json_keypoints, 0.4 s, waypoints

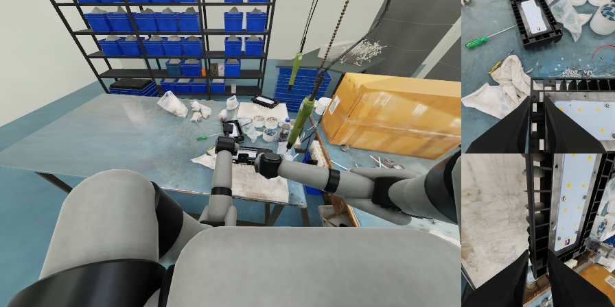R 516 -82 110, 50 -8 -86, 85 -13 51, 27. L 612 76 120, 68 -9 -72, -14 -99 -1, 21. Base. Camera 64 61 647, 70 0 -72, 1 -100 0
{"right": {"points": [455.6, -72.9, 213.5, 495.6, -79.3, 98.1, 535.5, -85.1, 121.7]}, "left": {"points": [529.8, 86.6, 207.4, 609.0, 55.9, 120.2, 614.8, 96.5, 120.7]}, "base": [0.0, 0.0, 0.000]}

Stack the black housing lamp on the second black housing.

{"right": {"points": [456.0, -73.8, 213.3, 503.7, -81.2, 102.6, 527.4, -84.7, 116.5]}, "left": {"points": [530.3, 86.8, 207.2, 609.5, 62.3, 119.3, 613.4, 89.7, 119.6]}, "base": [14.0, 14.8, -0.006]}
